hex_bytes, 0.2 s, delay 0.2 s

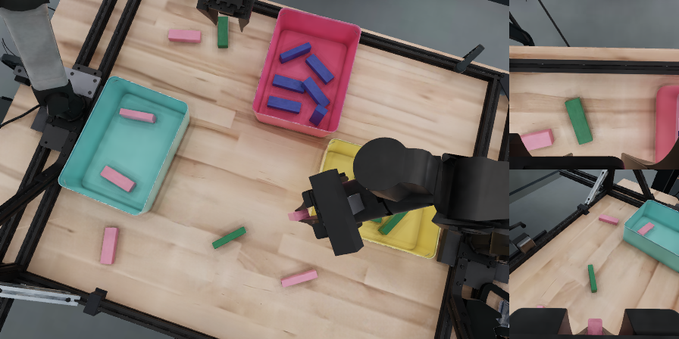R 83 530 17, -76 61 -22, -30 -3 95, 12. L -52 629 420, 9 97 24, 96 -2 -28, 56. Camera 710, 0 99 17, 100 0 0

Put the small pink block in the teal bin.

8A690E8CA76D7FF875FFF7E37D18D98557F877541A
